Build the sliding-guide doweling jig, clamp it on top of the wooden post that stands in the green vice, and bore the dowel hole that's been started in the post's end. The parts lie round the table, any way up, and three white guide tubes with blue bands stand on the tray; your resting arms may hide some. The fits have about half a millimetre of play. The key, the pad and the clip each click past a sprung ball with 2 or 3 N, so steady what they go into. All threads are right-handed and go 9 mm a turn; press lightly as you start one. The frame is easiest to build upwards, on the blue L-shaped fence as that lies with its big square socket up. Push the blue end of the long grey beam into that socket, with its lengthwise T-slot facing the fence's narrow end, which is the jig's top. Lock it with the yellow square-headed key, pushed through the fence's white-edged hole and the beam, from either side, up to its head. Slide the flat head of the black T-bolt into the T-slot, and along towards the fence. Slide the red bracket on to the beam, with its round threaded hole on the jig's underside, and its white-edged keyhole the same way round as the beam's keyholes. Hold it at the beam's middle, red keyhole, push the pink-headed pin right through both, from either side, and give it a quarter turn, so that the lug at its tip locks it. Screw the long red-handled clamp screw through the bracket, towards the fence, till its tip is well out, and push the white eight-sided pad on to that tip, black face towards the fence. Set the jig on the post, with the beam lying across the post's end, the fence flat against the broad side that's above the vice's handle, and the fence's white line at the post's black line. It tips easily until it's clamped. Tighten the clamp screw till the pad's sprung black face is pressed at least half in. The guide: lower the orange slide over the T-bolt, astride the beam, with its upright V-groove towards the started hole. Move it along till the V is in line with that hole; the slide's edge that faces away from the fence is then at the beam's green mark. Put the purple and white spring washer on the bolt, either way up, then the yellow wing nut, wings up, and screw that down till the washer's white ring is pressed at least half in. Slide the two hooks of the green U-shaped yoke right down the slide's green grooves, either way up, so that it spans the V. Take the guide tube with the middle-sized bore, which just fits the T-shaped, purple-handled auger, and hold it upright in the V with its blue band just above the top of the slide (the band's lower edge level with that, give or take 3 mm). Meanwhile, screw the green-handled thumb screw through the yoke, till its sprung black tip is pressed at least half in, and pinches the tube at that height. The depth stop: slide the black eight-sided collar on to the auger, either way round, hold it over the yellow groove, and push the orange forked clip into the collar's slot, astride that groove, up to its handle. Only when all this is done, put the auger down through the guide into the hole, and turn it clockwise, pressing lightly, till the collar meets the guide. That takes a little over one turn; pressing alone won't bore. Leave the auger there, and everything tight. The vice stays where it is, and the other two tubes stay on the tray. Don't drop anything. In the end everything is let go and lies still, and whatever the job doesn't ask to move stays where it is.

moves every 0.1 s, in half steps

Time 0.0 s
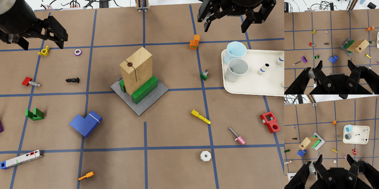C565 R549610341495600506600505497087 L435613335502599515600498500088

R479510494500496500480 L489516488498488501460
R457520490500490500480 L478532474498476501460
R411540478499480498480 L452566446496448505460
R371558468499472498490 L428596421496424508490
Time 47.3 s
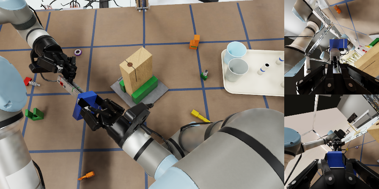C565 R454644314425494566543571556055 L442642330566492426559567545016

L506500494
L506500494
L506500494
L506498494
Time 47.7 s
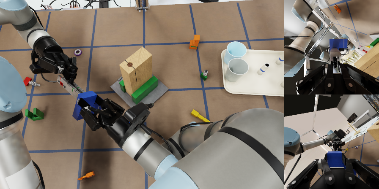C565 R454644314425494566543571556055 L443642329566492426559567545016

L506498494
L507498496
L507500496
L507500496
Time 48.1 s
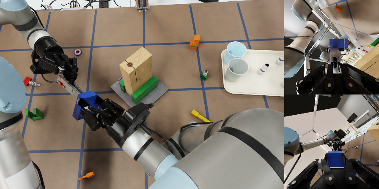C565 R454644314425494566543571556055 L444642329566492426559567545016

L506500494
L506500494
L506498494
L506498494
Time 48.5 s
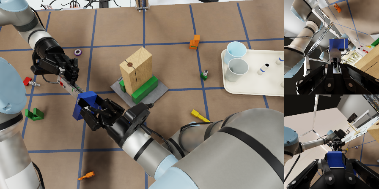C565 R454644314425494566543571556055 L444642328566492426559567545016

L506498494
L507498496
L507500496
L507500496
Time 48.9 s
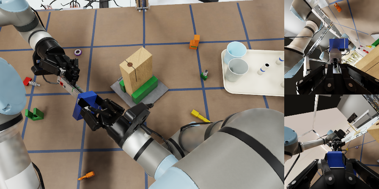C565 R454644314425494566543571556055 L445642327566492426559567545016

L504500495
L504500495
L504498495
L506498494
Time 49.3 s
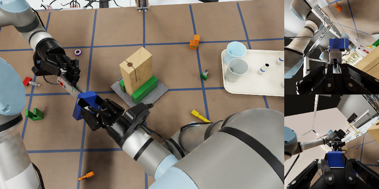C565 R454644314425494566543571556055 L446642327566492426559567545016

L507498496
L507498496
L507500496
L506500494
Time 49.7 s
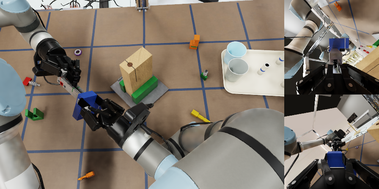C565 R454644314425494566543571556055 L446641326566492426559567545016

L506500494
L506500494
L506500494
L506498494
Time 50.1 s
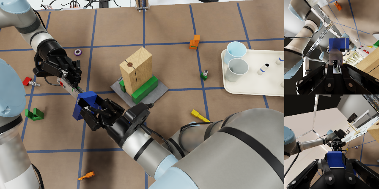C565 R454644314425494566543571556055 L447641326566492426559567545016

L506498494
L505498497
L503500498
hold
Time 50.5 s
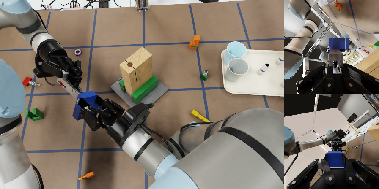C565 R454644314425494566543571556055 L448641325566492426559567546016

hold
hold
L502500499500500500514
L500500500500500500512
L500500500500500500512
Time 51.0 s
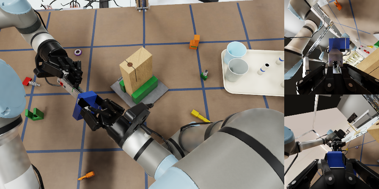C565 R454644314425494566543571556055 L448641325566492426559567545017

L500500500500500500512
L500500500500500500510
hold
hold
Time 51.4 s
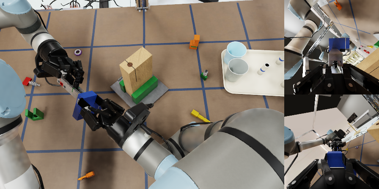C565 R454644314425494566543571556055 L448641325566492426559567545028

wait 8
L493500507
L485502517
L471504532
L457506548
L461504545511526509514
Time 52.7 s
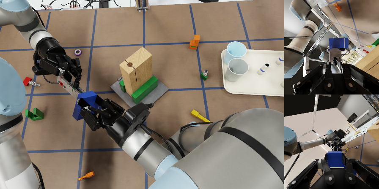C565 R454644314425494566543571556055 L445641328566492425559566546028

L468498543525550519514
L488492525541576533514
L506488508552592542514
L519486497562600550506
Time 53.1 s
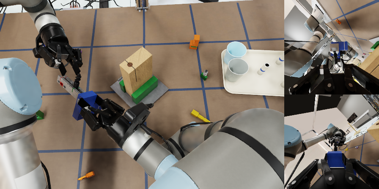C565 R454644314425494566543571556055 L443640331543510411563567538042

L527484490570602555500
L533482488578600559500
L534478487585596559500
L537478487590590560500
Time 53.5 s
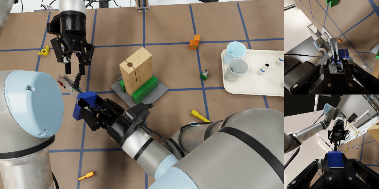C565 R454644314425494566543571556055 L447639329498544410562571533042

L537478487596584558500
L538480485603576557500
L539480483608572553500
L529492478583552538500
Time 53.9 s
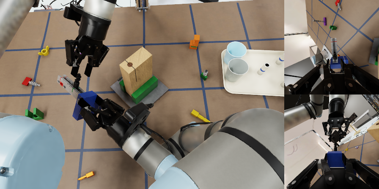C565 R454644314425494566543571556055 L451637327458570442558570542042

L517502475559534523500
L504510478535518513500
L495516482518508505500
L494514487509504503500
